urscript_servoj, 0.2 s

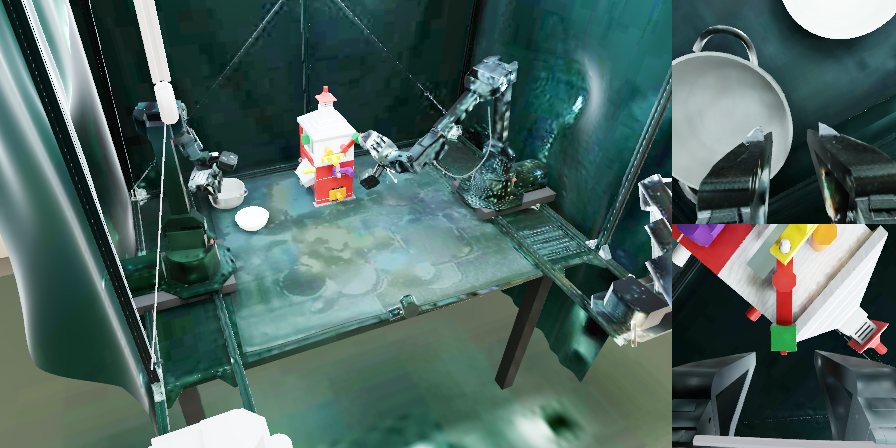R joints 13 11 24 -80 87 -4, 117 -76 239, 97 19 -17, 1 65 76, 41. L joints 78 -2 41 -20 52 121, 268 353 75, -5 -28 -96, -86 51 -10, 25. Camera -1021 484 936, 73 -30 -62, -38 -93 0
servoj([0.2352, 0.1940, 0.4105, -1.4009, 1.5123, -0.0688]) # right
rq_move(65) # right
servoj([1.3652, -0.0430, 0.7074, -0.3562, 0.9134, 2.1091]) # left
rq_move(139) # left

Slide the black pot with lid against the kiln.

rq_move(62) # right
servoj([1.3624, -0.0365, 0.7272, -0.3799, 0.8777, 2.1134]) # left
rq_move(142) # left
